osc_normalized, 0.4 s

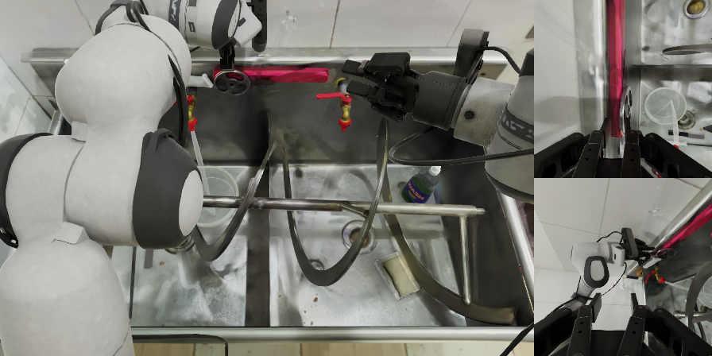R 505 -143 782, 56 79 -26, 0 -31 -95, 45. L 770 86 553, 22 0 -98, -98 1 -22, 24. Camera 73 3 1250, 47 -1 -88, -1 -100 0

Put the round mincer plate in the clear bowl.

[0.000, 0.000, 0.000, 0.000, 0.000, 0.000, -0.02, -0.001, 0.006, -0.087, 0.000, 0.000, 0.000, 0.43]
